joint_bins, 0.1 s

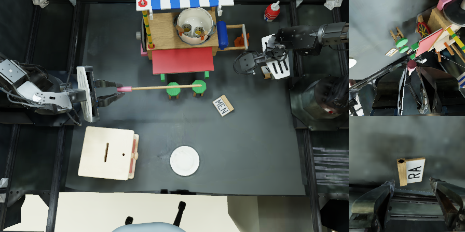R joints -29 -5 51 -12 55 -33, 127 -315 41, 6 -24 -97, 97 24 1, 59. L joints -41 -33 62 63 57 112, -13 195 171, 38 -70 -60, 88 6 47, 14. Camera -239 26 818, 22 1 -97, 2 -100 -1

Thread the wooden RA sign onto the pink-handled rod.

128 128 128 128 128 128 255 132 127 129 129 124 132 0
